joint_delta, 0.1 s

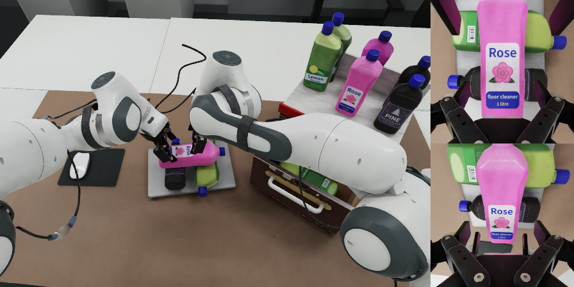R joints 19 35 27 -74 -1 119 120, 562 122 171, -1 31 -95, -98 -19 -5, 88. L joints 0 3 -21 -122 -27 135 80, 554 183 131, 8 -38 -92, -98 -19 -1, 88. Camera -4 -7 924, 60 6 -80, 8 -100 -1

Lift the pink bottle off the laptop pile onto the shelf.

R497541508512519515489500
